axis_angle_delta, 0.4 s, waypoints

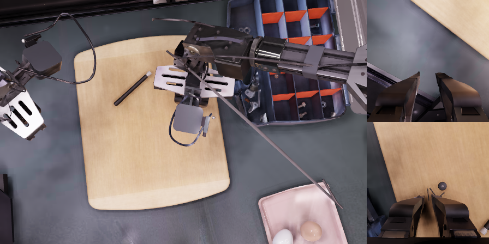R 180 -15 31, -30 9 -95, 27 96 0, 11. L 194 293 123, 0 0 -100, -82 -57 0, 21. Camera 14 24 888, 15 -2 -99, -14 -99 0

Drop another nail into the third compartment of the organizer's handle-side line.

right position: -0.4 0.0 -0.2; rotation: -0.40 -0.05 0.91 0.9; gripper: 0.0
left position: 0.0 0.1 -0.1; rotation: 0.63 0.50 0.60 0.5; gripper: 2.2
